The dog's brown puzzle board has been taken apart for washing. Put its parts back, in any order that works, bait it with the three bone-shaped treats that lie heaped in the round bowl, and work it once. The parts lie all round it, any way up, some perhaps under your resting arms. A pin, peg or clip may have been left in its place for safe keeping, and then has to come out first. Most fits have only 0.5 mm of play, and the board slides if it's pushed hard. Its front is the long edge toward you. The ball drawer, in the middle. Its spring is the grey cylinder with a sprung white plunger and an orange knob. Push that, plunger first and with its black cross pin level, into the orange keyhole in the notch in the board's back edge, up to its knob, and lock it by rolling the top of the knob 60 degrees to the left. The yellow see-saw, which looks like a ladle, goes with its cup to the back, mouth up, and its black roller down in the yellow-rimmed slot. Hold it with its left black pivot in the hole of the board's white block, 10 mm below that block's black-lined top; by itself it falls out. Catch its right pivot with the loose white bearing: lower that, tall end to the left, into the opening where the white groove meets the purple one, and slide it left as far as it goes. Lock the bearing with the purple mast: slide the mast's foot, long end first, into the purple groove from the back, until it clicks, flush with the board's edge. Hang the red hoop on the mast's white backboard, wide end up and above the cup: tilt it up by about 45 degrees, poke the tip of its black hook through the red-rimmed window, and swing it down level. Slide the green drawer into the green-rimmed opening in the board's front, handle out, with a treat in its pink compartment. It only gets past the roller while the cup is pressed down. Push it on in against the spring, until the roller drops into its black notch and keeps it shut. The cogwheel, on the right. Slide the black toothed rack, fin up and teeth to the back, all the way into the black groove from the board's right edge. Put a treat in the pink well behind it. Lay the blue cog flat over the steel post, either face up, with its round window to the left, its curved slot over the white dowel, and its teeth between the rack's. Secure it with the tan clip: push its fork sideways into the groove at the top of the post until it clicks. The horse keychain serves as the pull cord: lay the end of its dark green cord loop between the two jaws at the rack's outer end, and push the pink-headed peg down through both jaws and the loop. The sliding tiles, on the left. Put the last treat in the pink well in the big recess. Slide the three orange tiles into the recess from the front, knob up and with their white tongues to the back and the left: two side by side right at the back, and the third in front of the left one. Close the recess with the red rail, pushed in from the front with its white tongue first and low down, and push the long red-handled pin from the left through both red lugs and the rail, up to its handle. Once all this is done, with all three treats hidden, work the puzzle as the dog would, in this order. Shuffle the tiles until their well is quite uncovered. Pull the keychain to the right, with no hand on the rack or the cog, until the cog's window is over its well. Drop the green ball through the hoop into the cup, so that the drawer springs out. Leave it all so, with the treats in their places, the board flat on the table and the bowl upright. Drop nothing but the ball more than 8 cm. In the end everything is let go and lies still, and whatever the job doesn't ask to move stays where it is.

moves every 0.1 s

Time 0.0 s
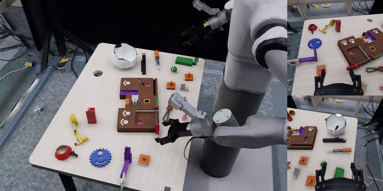C547 R549710543418558498498500600070e665644502 L516717411426559533539497592070e627643354

R509498501501496498493 L505497486498502498493
R518495503501492495493 L510495472497504495493
R523494505502490494495 L512493464495505494495
R514496504502494496500 L507496477496503497500
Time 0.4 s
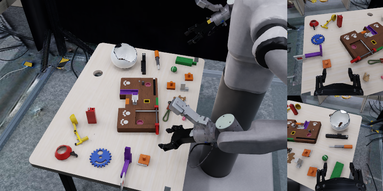C547 R555708544422562491488499599064e667640507 L519715401431564534543498590064e628636348

R515496503501494496492 L508496477497503497493
R519495503501491495492 L511494471497504495493
R523494505502490494495 L512493463495505494495
R515497504502494496500 L508496477496503497500
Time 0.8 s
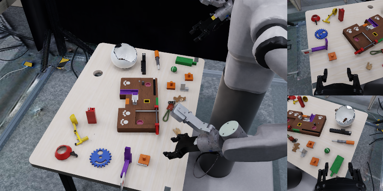C547 R561706545427566484478499598057e670635511 L522713392437569535547498588057e628628344

R515497503502494495492 L508496476496503497492
R518495502501491494492 L510494471497504495493
R521494505502491494495 L511493466496505495495e508484503
R515496504502494496500 L508496476496503496500e511495510
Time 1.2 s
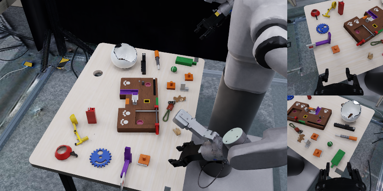C547 R568705546433571479468499595050e671630515 L526711382443574537553499585050e629620342

R513498503501495497492 L505497478496501497492
R511497502500495497493 L505496481498502498493
R511497503501496497495 L506497482498502498495e507501509
R509498502501496497500 L505499484498502497500e509507513
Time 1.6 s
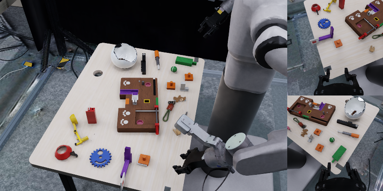C547 R573703547438575475462500593044e672627518 L529710374448578535556499583043e632619345

R508498501501496498500 L501497487
R506499502501497499500 L500497489498500500500
R505500502500498498500 L502499492e506508510
R504499501 L503499494499501499500e507512513
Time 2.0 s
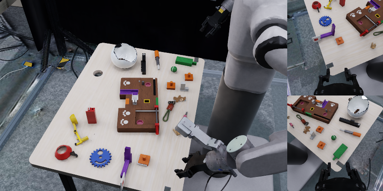C547 R575703547441576473459500591043e672625519 L530709371450579535557500582043e634621348

R504499501501499499500e500503497 L500498494
R504499501501498499500e500504496 L500499493499500499500
R502498501 L501500493
R501498502 L501499495e504512511
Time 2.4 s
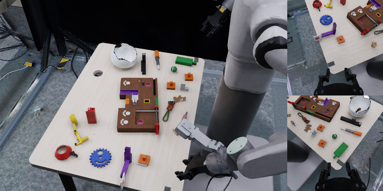C547 R576703547442577472457500590043e672626518 L531709369451580534557500582043e635623350

L501499497e505512512
L498499498
hold
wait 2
R490502490499498499491 L494499514504501501500
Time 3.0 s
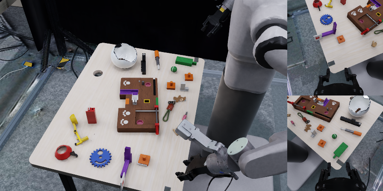C547 R576703547443577472457501590042e672626519 L530709369451580535557500582043e635626353

R480504481498497499491 L488497528508501502500
R471504475498496500494 L485496536510501502500
R480502484499497501500 L489496524506501501500
R480501483499497501492 L489496524506501502500e496518506
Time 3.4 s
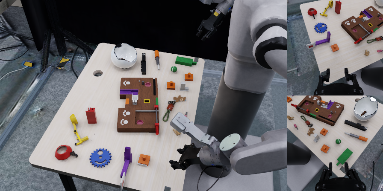C547 R569705540444577469454503589034e670629522 L526708380450575543558492581043e633631353

R476504479498497500492 L487496530508500502500e495521507
R471504474497496500494 L484495536510500502500
R480502484499497500500 L489496524507500502500
R480502484499497500491 L489496524507501502500
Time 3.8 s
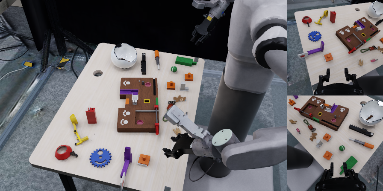C547 R561707532446577465451506587026e666634527 L522706391448569551558485580043e631638354

R476505480499497500491 L488496529508501502500
R471505475498496501494 L485495535510501502500
R480502484499497501500 L490497523507500501500
R481504485499498500492 L492494523506501501500
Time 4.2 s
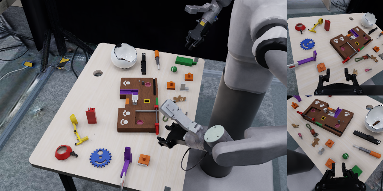C547 R553709525448576461448508585019e662638531 L517705401447562558560478577043e628644356

R477508481498498500492 L492491530507502501500
R472508476498496500494 L490488536509503501500
R480504486 L493492524506502501500
R480504487499498501495 L494491523505502501500
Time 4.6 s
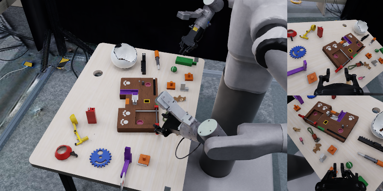C547 R546712518450575458446511583012e655645534 L515702412449556565562472573043e625649357

R478509483499498500500 L493490529507502501500
R473510477498497500500 L491486536509503501500
R480505485 L494491524506502501500e490509499
R480506486499498501496 L494491523505502501500e490509499
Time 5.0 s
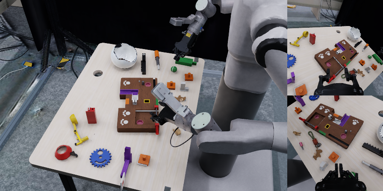C547 R538716511452575455443513581002e647652535 L512698423450549572565466568043e620654358

R478511482499498500500 L495490529506503500500
R473512477498497500500 L493486536508504501500
R481506486 L495491523506502501500
R481507486498498500500 L498490523505503500495
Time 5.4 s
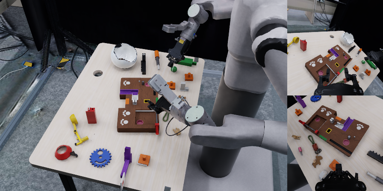C547 R530721504454574451441515579000e638658535 L510694434453542578568461562042e616659360

R478512482 L499487529506504500495
R474514478498497500500 L499482535507505501500
R481507486 L500488523504504501500
R481508486499498501500 L501488522504504500500
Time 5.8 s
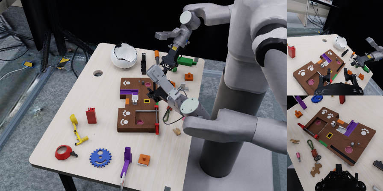C547 R523726497456574449439517577000e630663533 L510689445458537583571457555038e612663362

R478512482498498500500 L502485528505505500500
R475514477497498500500 L502481535507506501500
R481508486 L501487523505504501500
R482509485499498500500 L502488522504504500500
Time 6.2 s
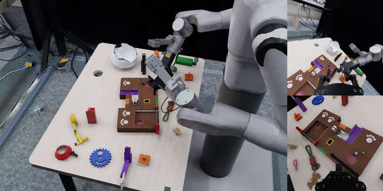C547 R516731491457572446437520575000e621667530 L511683455463530588575454547038e607667365

R479513482499497500500 L504486528504506500500
R475514477498497500500 L504481535506507500500
R482508486 L502488522504504500500
R491504494 L506488521503505500500
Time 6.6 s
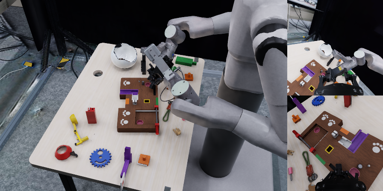C547 R509736485459572443435521573000e613669527 L513678465470525592578451539038e602671369

R497504500 L511487526503507500500
R499506500 L514483532504509501500
R498503500 L509489521502506501500e486505502
R498501499 L510489521502506501500
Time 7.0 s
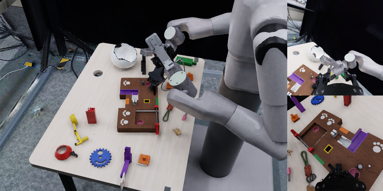C547 R509737485459572443435521573000e612670526 L517673475479522595582450529038e596673371

R498500499 L513487526502507500500
R499501500 L516484531503509500500
L510489520502506501500
R499501500 L514492518500507501495
